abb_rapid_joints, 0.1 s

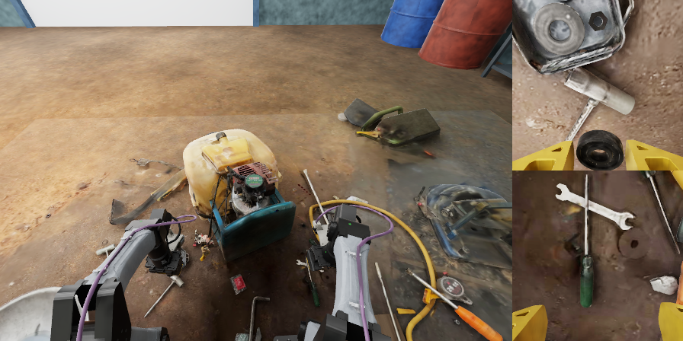R joints -22 70 57 -70 -3 -27, 199 -280 393, 14 1 -99, 9 -100 0, 58. L joints 1 83 54 -63 0 10, 219 215 332, -5 -1 -100, -15 -99 2, 26. Camera -84 -48 1106, 70 -4 -72, -5 -100 1
T_ROB_R: MoveAbsJ [-22.0,70.2,57.3,-70.3,-3.4,-26.9], vmax, fine, tool0;
T_ROB_R: g_MoveTo 57.9;
T_ROB_L: MoveAbsJ [1.4,83.2,53.7,-63.3,0.3,9.9], vmax, fine, tool0;
T_ROB_L: g_MoveTo 25.6;

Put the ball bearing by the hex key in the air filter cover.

T_ROB_R: g_MoveTo 58.3;
T_ROB_L: MoveAbsJ [5.0,89.3,60.8,-62.0,-0.2,15.5], vmax, fine, tool0;
T_ROB_L: g_MoveTo 0.0;
